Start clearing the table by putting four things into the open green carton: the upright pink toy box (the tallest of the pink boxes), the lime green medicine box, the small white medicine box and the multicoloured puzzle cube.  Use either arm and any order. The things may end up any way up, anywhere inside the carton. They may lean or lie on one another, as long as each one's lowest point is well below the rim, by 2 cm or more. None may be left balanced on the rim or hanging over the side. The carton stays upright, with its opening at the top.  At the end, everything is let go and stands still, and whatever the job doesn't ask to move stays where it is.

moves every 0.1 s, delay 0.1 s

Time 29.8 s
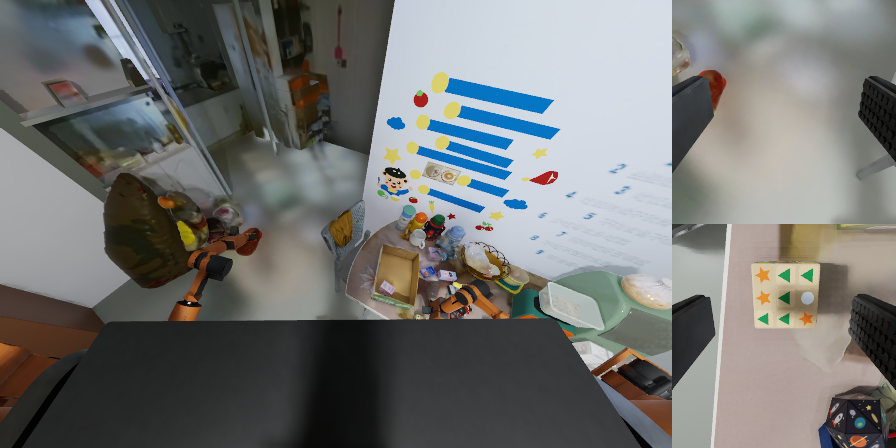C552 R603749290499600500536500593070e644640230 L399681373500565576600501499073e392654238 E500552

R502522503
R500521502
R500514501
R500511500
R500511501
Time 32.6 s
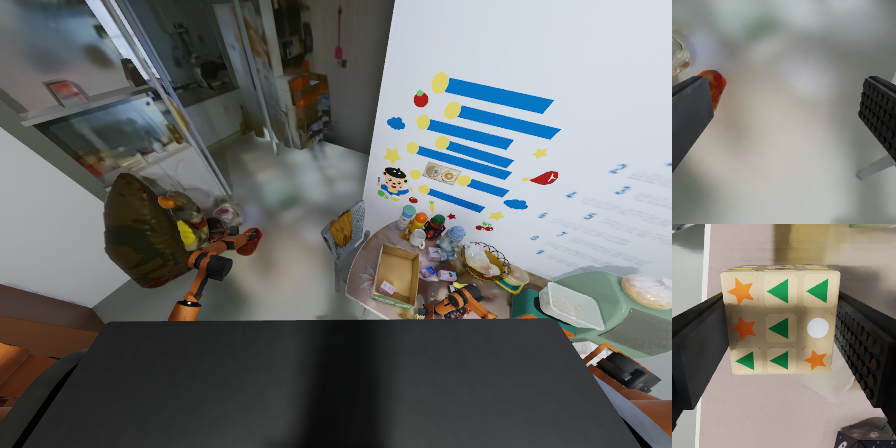C552 R603760291499600500535501594048e640642232 L399681373500565576600501499073e392654238 E500552

R502449500
R501449500
R500449503
R499449507
R500472506
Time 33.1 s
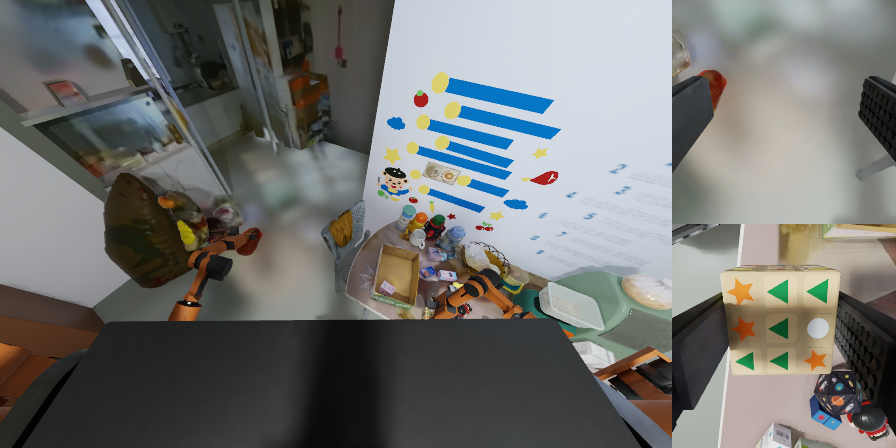C552 R603729291499600499535501594048e649636231 L399681373500565576600501499073e392654238 E500552

R501495502
hold
hold
R499502505e497503505
R495508520e489507516
R491513537e481512529
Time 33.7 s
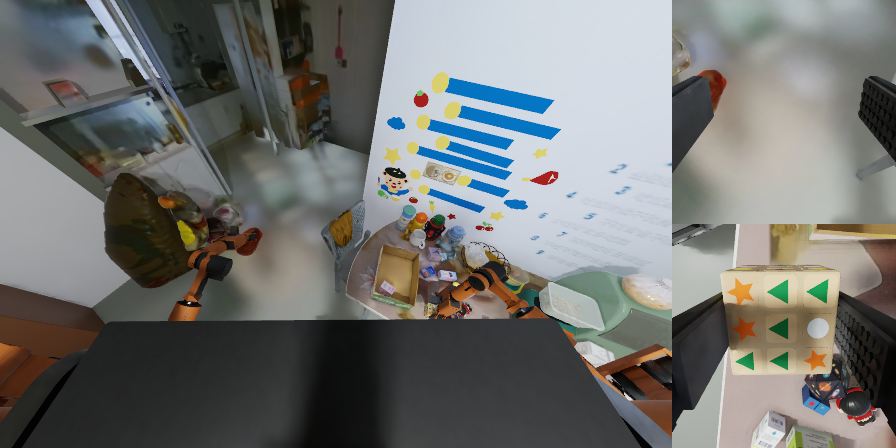C552 R603725294499600499536501593048e651635233 L399681373500565576600501499073e392654238 E500552

R486515550500499501500e474513539
R483515556501498501500e470511545
R481512557501498500500e469507546
R482509551500497500500e470503544
R485505540e476500534
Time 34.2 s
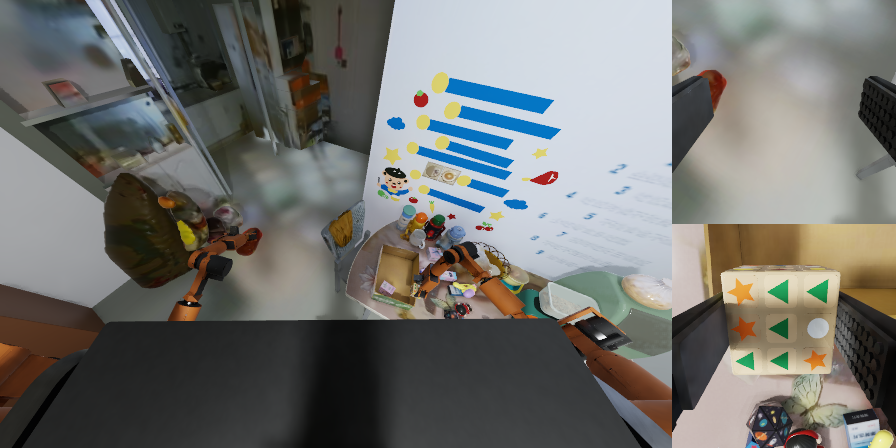C552 R596733322499600499533501594048e636640255 L399681373500565576600501499073e392654238 E500552

R491502524501499500500e485500520
R496500510e494500508
R499500502
hold
hold
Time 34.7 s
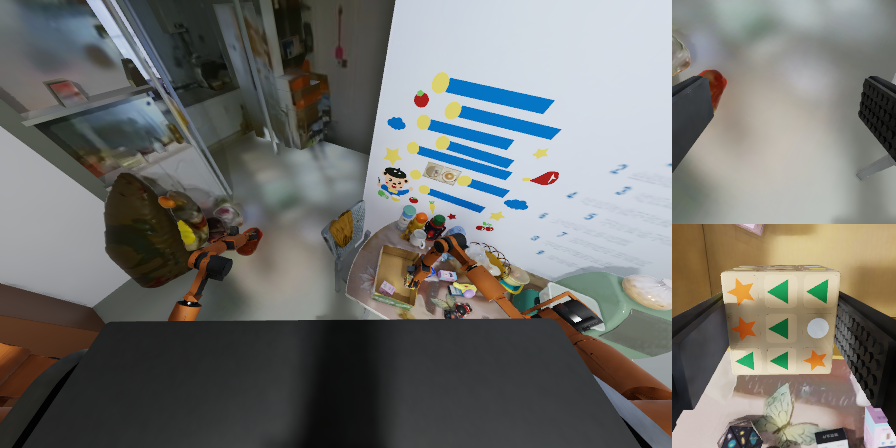C552 R593734331499600500531500595048e630640264 L399681373500565576600501499073e392654238 E500552

hold
R499507500e497501502
R496524502499500501500e491504503
R495542502e484506505
R496552501e480507505
R500552499e480507505
R503544497500500499500e482506504
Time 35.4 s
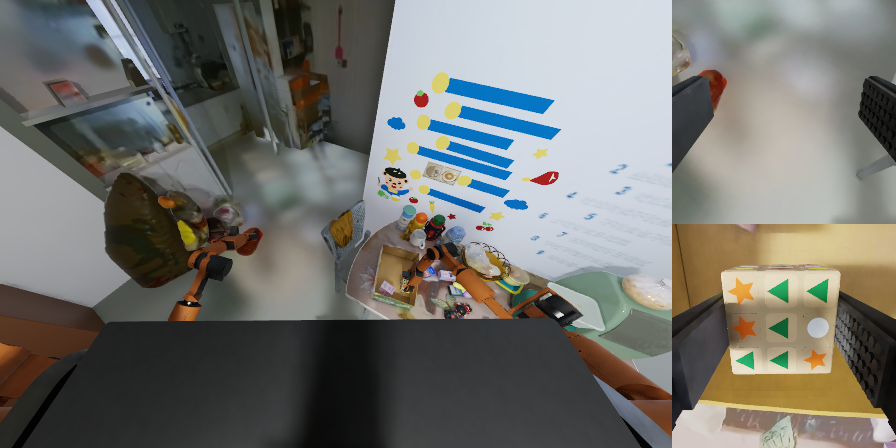C552 R592753331498600499531501595048e624642266 L399681373500565576600501499073e392654238 E500552

R503527498e489504502
R501510499e496502500
hold
hold
hold
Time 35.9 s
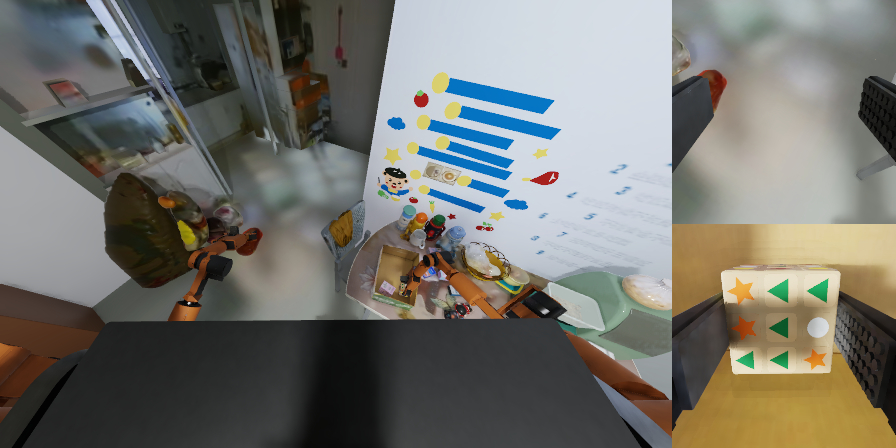C552 R593762330499600499531501595048e619644267 L399681373500565576600501499073e392654238 E500552

hold
R500500500501500500517
R500499500501500500517
R500499500500500500513
R500499500
R500488500
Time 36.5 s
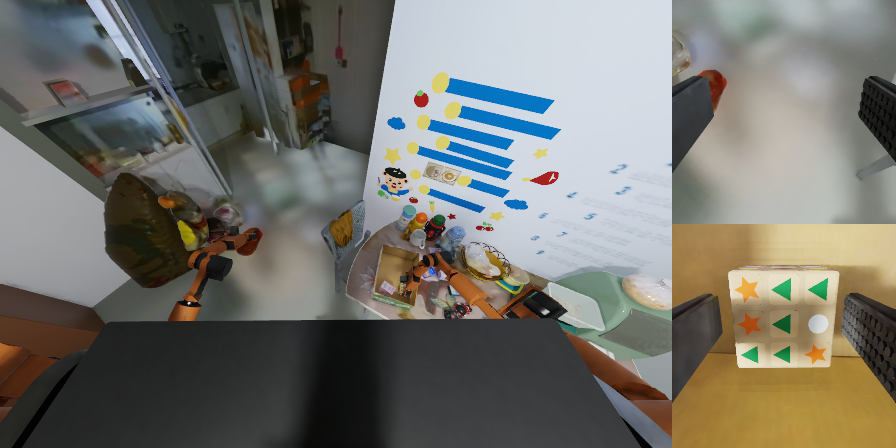C552 R593762331499600500531500595063e620643266 L399681373500565576600501499073e392654238 E500552

R500479500
R505467498
R509457495
R518458490501508499500
R525463486501516499500
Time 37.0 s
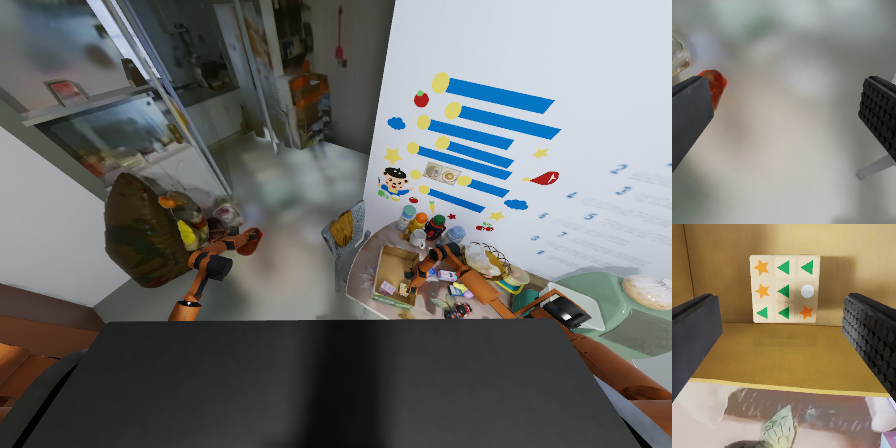C552 R595745329499600500533500594063e629641263 L399681373500565576600501499073e392654238 E500552

R531468482500517500500
R533470481500518500500
R520484488500510499500
R506497497
hold
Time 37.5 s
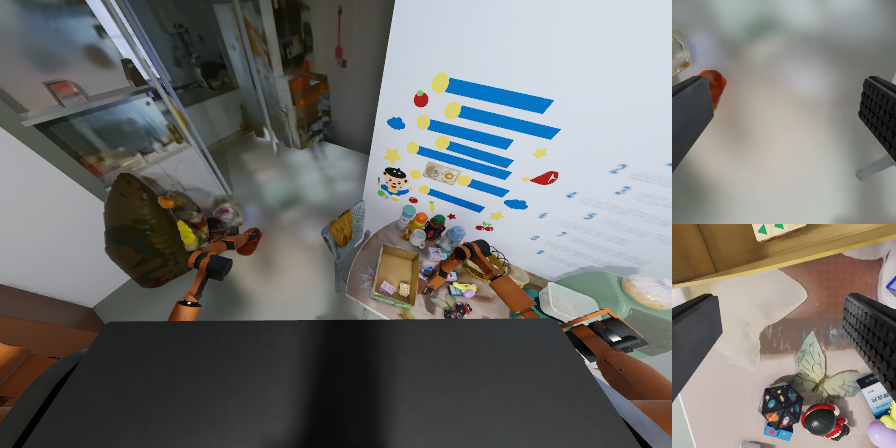C552 R608731322500600500557500582063e641638253 L399681373500565576600501499073e392654238 E500552

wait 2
R503501499501504501500e502501495
R513506495500513502500e503502488
R526512490499524503500e503503480
R541516483499534503500e505504471
R554520475498541503500e507502464
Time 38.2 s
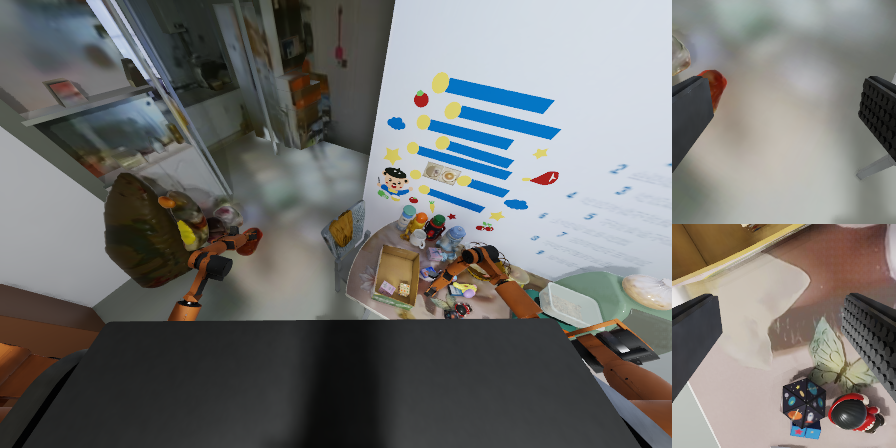C552 R615735320496600500577503564063e642639247 L399681373500565576600501499073e392654238 E500552

R566521467498546502500e508500461
R575520458498549501500e509497458
R581518449498549500500e509494458
R580514446498547498500e509492462
R575510446498543497500e509491467
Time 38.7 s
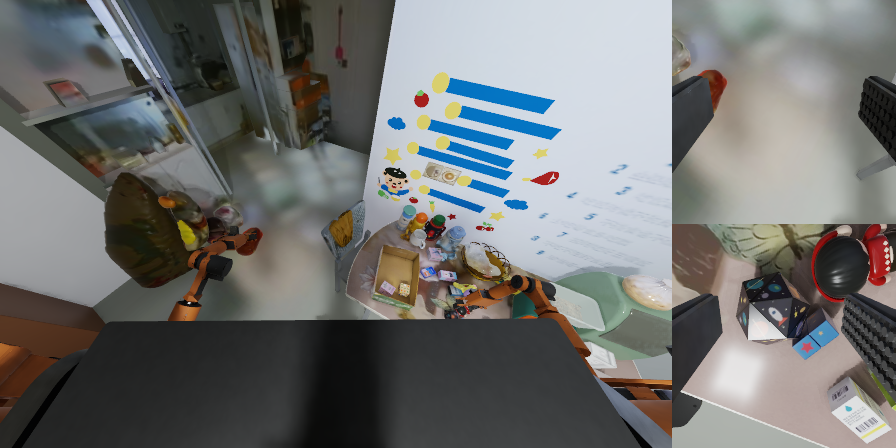C552 R653745300494600501598506479063e646637227 L399681373500565576600501499073e392654238 E500552

R564505450498535497500e508491473
R549502460499526497500e506492480
R529500476499515498500e504495488
R511500491499505499500e502498496
R503500499
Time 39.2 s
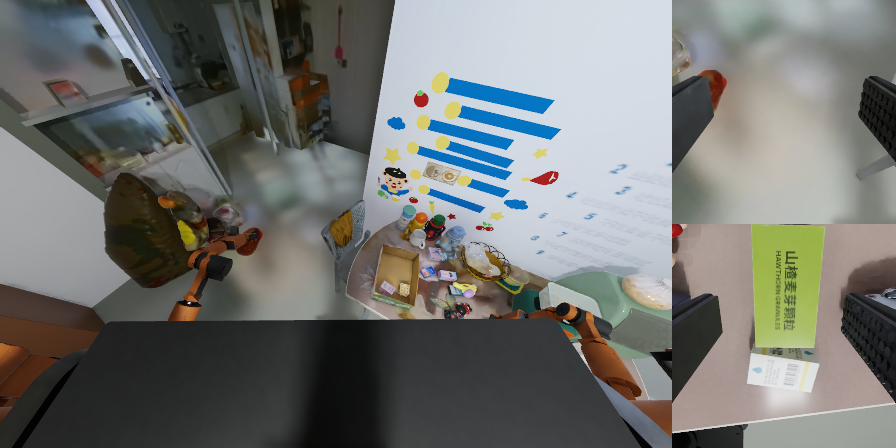C552 R679747280499600500575500434063e649633215 L399681373500565576600501499073e392654238 E500552

hold
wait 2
R502510501501500500507
R503518502501500500507
R502515502500501500505
R500512502
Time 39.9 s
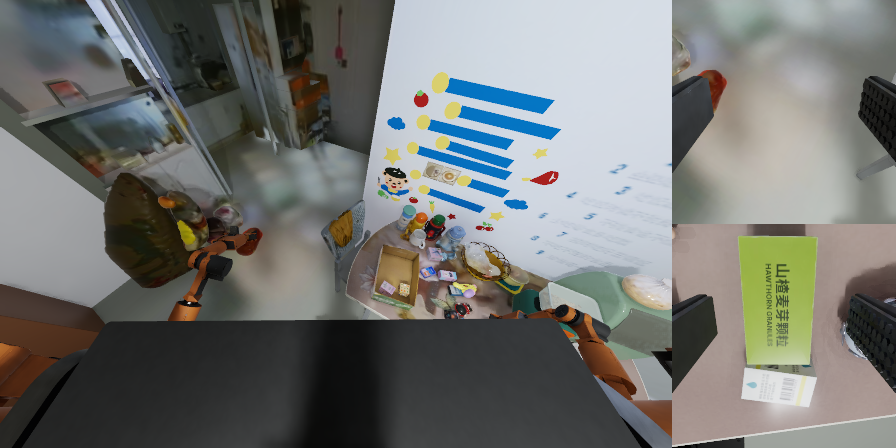C552 R681751280500600501574501433067e648634217 L399681373500565576600501499073e392654238 E500552

R500512501
R500510501
R499508501
R499506501
R500506501
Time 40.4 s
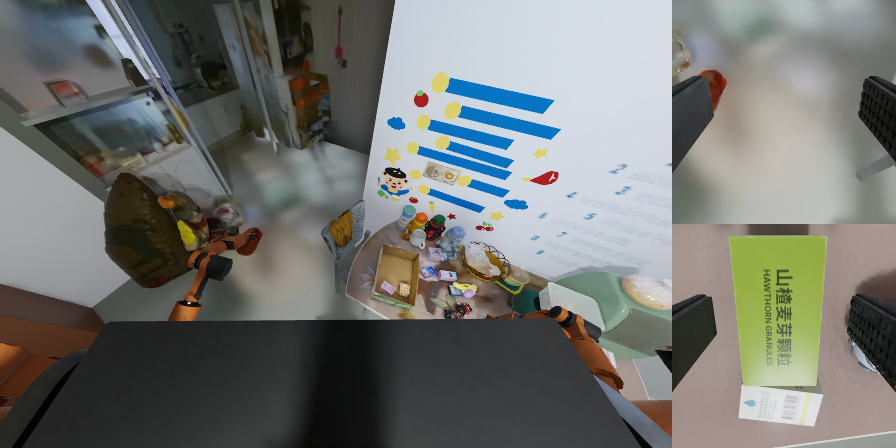C552 R681756280500600500574501433068e647636220 L399681373500565576600501499073e392654238 E500552

R500506501
R500506501
R500505501
R500503500
hold
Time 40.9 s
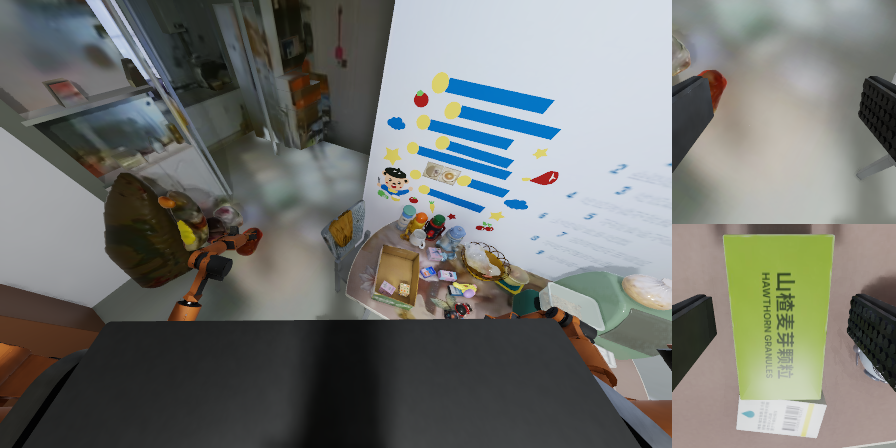C552 R681759280500600501574501433068e646637222 L399681373500565576600501499073e392654238 E500552

hold
hold
hold
R500500501500500500463
R500500500500500500463
R500501500500500500473
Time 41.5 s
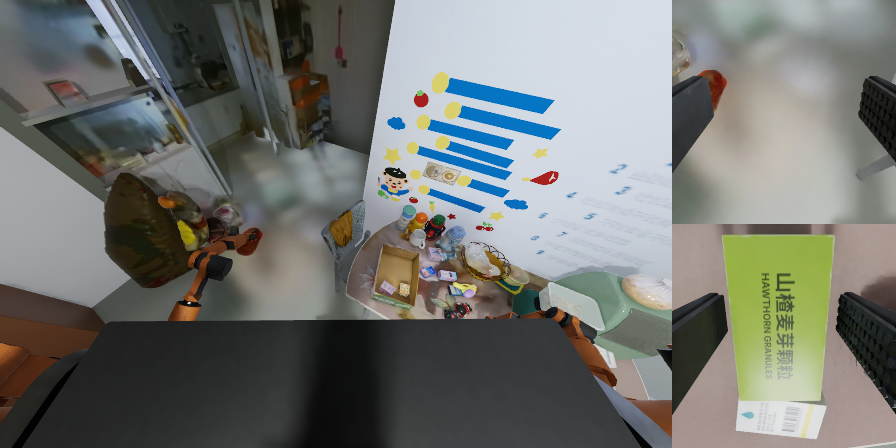C552 R681759280500600501574501433048e646637222 L399681373500565576600501499073e392654238 E500552

R500501500500500500492
R500500501501500500495
R500500500500500500495
R500500501500500500495
R500490502500500500505
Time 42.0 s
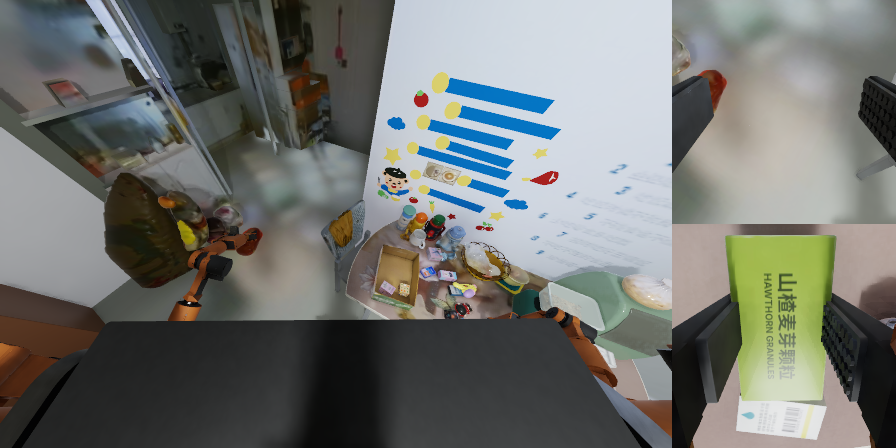C552 R681759281500600501574501433037e646636221 L399681373500565576600501499073e392654238 E500552

R500480500
R498467501
R497456502
R491456509
R483460515
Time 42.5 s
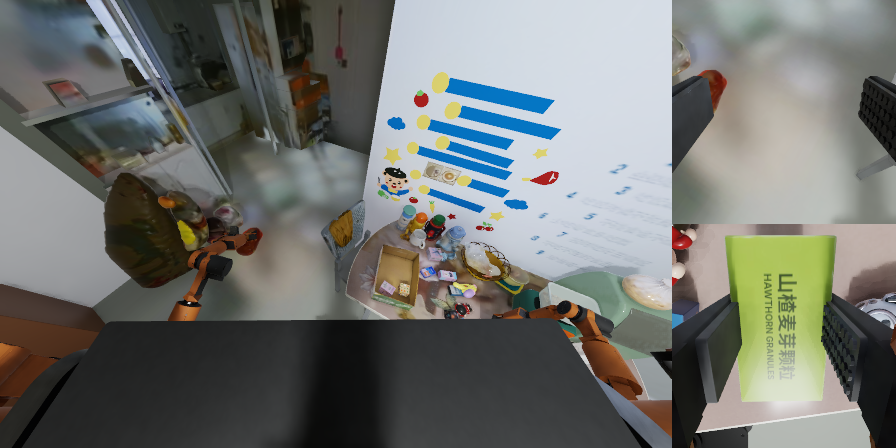C552 R679743282500600500574501433037e650633215 L399681373500565576600501499073e392654238 E500552

R479464520500491500500
R477467523500483500500
R475468525500482500500
R473470526500482500500
R473471527501481500500
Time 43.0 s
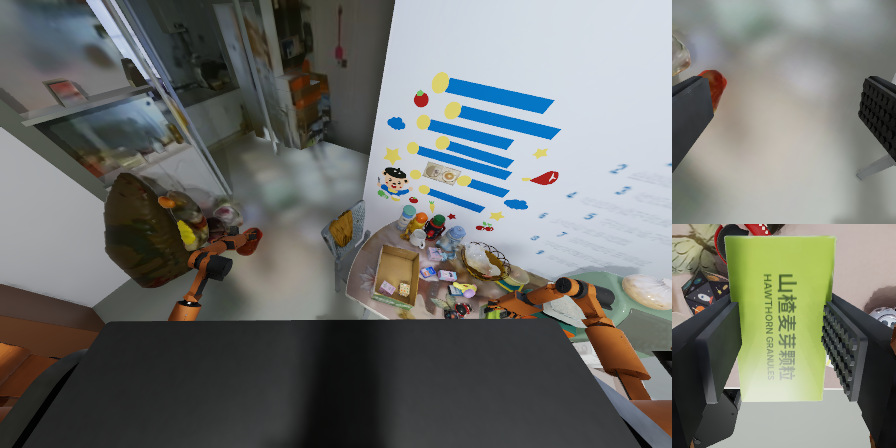C552 R666725293499600500587501451037e653631218 L399681373500565576600501499073e392654238 E500552

R472471527501481500500
R472472527500482500500
R471473529500482500500
R484485517500490500500
R497496505
